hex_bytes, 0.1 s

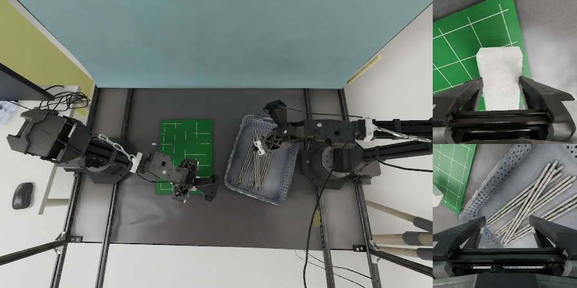R 167 661 185, -41 91 6, 83 34 45, 65. L -115 743 58, -4 100 1, -30 0 -95, 48. Camera 809, 0 96 27, 100 0 0

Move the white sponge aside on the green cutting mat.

7FB8278177A67C38690008258937F581180675755E
